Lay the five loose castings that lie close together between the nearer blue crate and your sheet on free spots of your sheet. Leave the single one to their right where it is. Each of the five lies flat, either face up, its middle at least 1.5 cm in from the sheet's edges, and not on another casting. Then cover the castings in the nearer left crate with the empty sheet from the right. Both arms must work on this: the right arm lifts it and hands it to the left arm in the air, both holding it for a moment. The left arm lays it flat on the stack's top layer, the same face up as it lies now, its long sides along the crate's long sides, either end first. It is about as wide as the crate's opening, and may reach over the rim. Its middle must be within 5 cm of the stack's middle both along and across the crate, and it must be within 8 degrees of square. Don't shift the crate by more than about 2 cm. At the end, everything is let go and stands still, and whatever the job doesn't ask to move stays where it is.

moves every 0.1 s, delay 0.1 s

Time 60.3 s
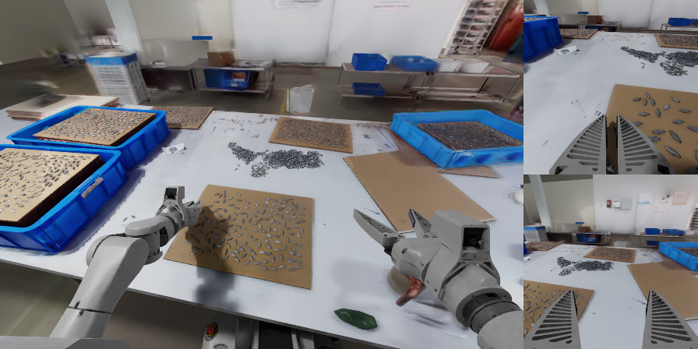C539 R572601333499534594600501500119e551561171 L437649386498554584600501501017e416595234 E500539

L472498489499505500500
L470500488499505500500
L469502489499504500500
L470502489500504500500
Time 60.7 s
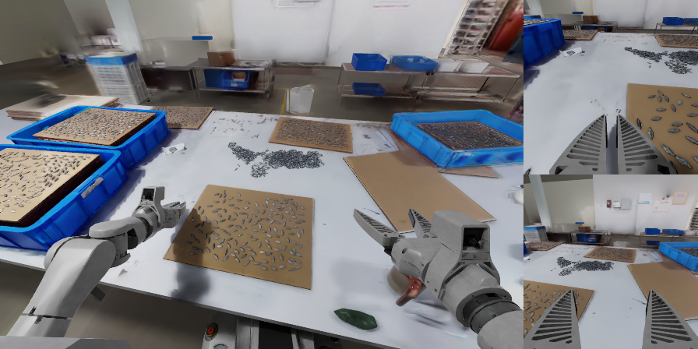C539 R572601333499534594600501500119e551561171 L424647383503555584600502496017e408590230 E500539

L469502489500504499500
L469503489499504499500
L469502490499504500500
L469502490500504500500
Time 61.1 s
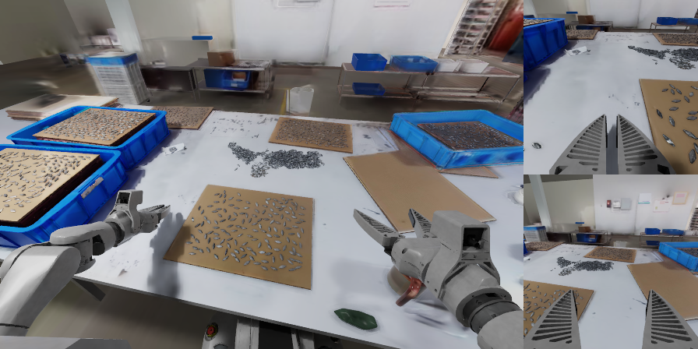C539 R572601333499534594600501500119e551561171 L411647379507555584600501490017e402583227 E500539

L469502489500504500500
L468503489499504500500
L468502490499504499500
L468502491500504499500
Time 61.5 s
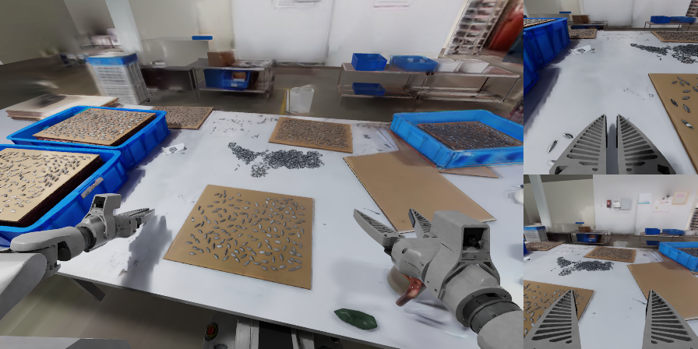C539 R572601333499534594600501500119e551561171 L398648375512555583599502485017e396577225 E500539

L468502491500504500500
L467503491500503500500
L468503491500503500500
L479501495
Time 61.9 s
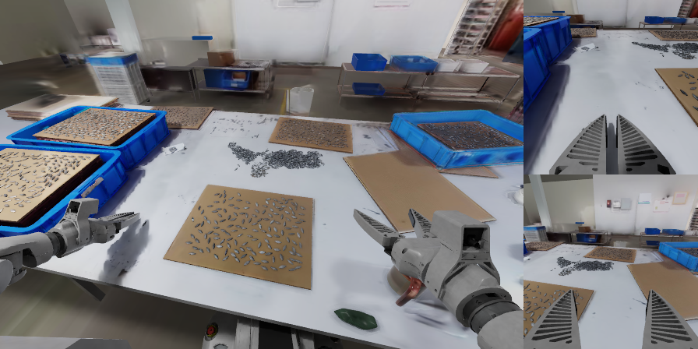C539 R572601333499534594600501500119e551561171 L386649371517555582598500479017e392573226 E500539

L482499498500502501500
L483500497
L482500497501502501500
L486500498
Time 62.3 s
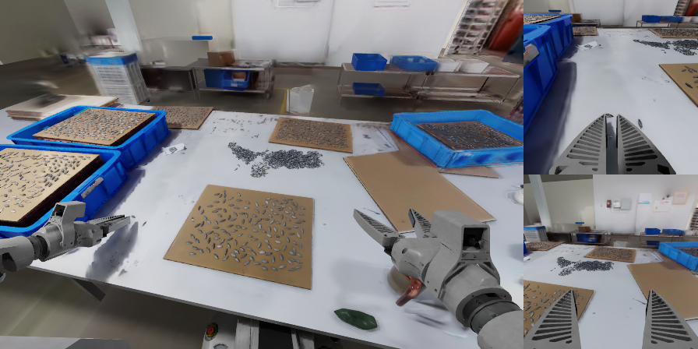C539 R572601333499534594600501500119e551561171 L378650369519555581597501477017e390570228 E500539

L490499500
L493500500
L494501500500501500500
L495501500
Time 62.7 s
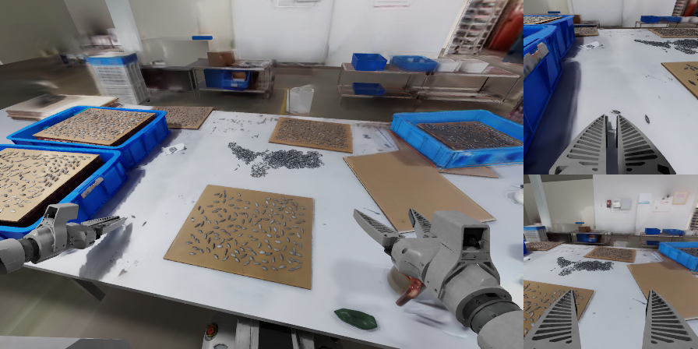C539 R572601333499534594600501500119e551561171 L375651368520555581597501476017e389569229 E500539

L495501500
L496501500
L496502500500501500500
L497501500
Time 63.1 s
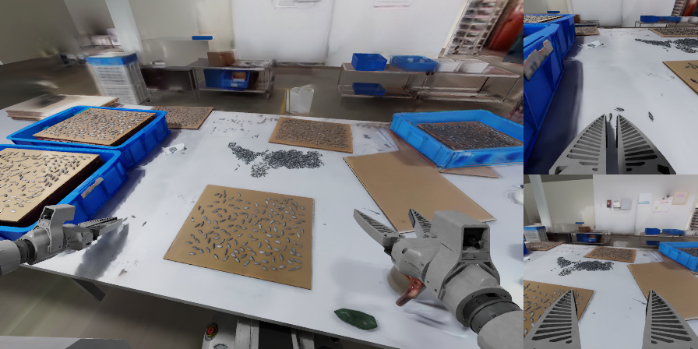C539 R572601333499534594600501500119e551561171 L372651368520555581597501475017e389569231 E500539

L498500501
hold
hold
hold
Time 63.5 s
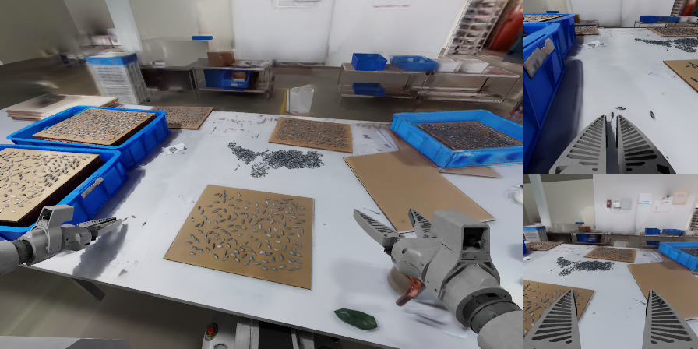C539 R572601333499534594600501500119e551561171 L372652368521555581597501475017e389569232 E500539

L502501506500501500495
L503503510500501500495
L501500510
L501500509
L502501508
